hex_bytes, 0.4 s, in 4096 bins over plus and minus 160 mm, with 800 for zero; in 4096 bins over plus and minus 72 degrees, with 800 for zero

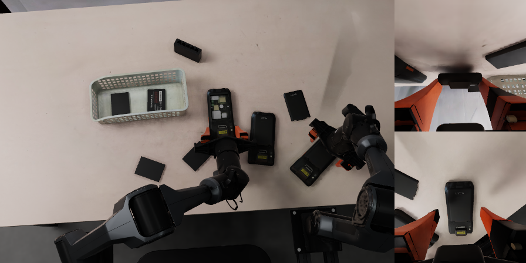R 351 1048 235, -1 100 -1, 69 0 -72, 85. L 71 1074 291, -5 68 73, -100 0 -7, 74. Camera 1105, 0 96 26, 100 0 0

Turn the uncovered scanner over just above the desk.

8008008008008008002677FA80F80A80180080576A
